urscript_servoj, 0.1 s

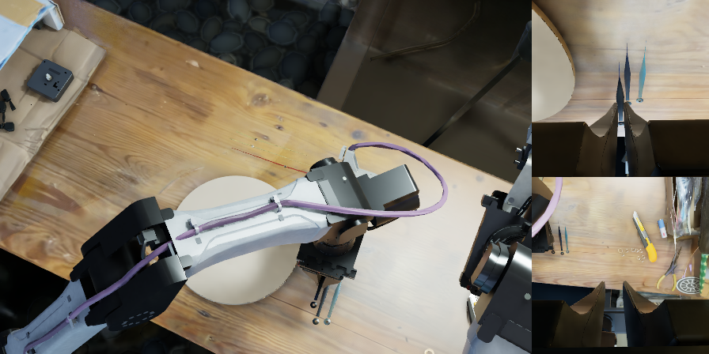R joints -10 86 111 -87 -5 -9, 280 -268 322, 48 1 -88, 1 -100 -1, 17. L joints -47 132 111 -66 1 -47, 276 -105 51, 2 -4 -100, 0 -100 4, 5. Camera 20 -113 1111, 33 12 -94, 35 -94 0
servoj([-0.1786, 1.5006, 1.9309, -1.5111, -0.0955, -0.1601]) # right
rq_move(205) # right
servoj([-0.8146, 2.3011, 1.9287, -1.1538, 0.0128, -0.8209]) # left
rq_move(239) # left

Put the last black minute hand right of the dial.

rq_move(209) # right
servoj([-0.8193, 2.3412, 1.8737, -1.1198, 0.0000, -0.8239]) # left
rq_move(255) # left
